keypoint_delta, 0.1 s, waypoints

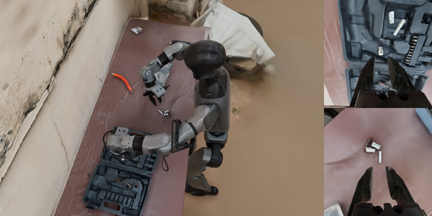R -15 1068 759, 31 87 -38, -79 2 -61, 24. L -169 1051 473, 3 98 18, 99 0 -17, 23. Camera 1119, 1 83 56, 100 -1 0

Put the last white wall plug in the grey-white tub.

R501500497503499499496498494 L501499497495501500504501498
